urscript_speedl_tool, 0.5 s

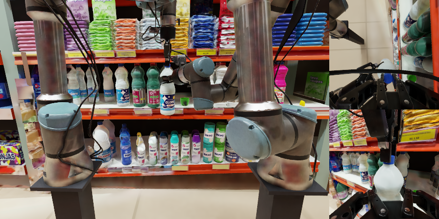R 13 105 969, -43 27 86, 90 0 44, 65. L 14 16 970, -2 100 -1, 9 1 100, 27. Camera 866, 0 25 97, 100 2 0

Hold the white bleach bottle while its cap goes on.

speedl(in_tool([-0.002, 0.000, -0.001, 0.00, 0.00, 0.00]), a=5) # right
rq_move(183) # right
speedl(in_tool([-0.001, -0.001, 0.000, 0.00, 0.00, 0.70]), a=5) # left
rq_move(255) # left
